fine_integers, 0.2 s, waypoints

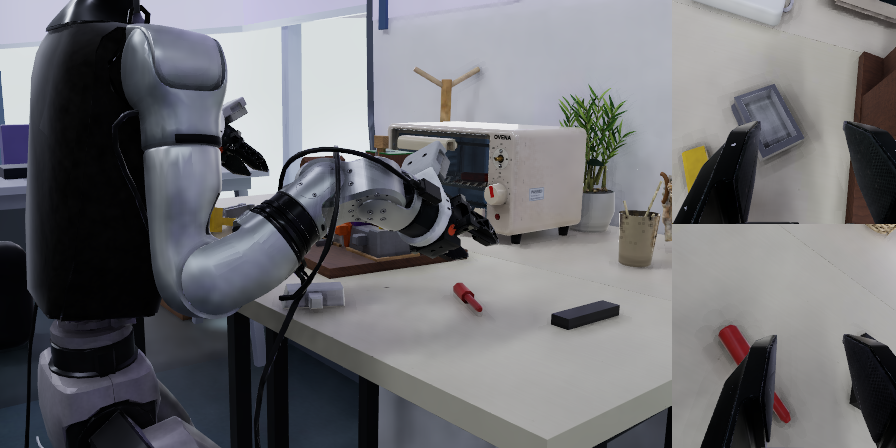R 316 -207 70, 89 8 -44, 31 -82 48, 37. L 307 302 109, 81 0 -58, 15 -96 22, 47. Camera -232 -733 236, 55 81 -19, 83 -56 0
31563,-20693,7013,23402,8010,15025,3678,30687,30172,10918,26668,3597,13675,4701

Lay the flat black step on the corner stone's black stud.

31738,-23700,6337,24816,6695,14207,3770,30676,30172,10900,26668,3598,13674,4720
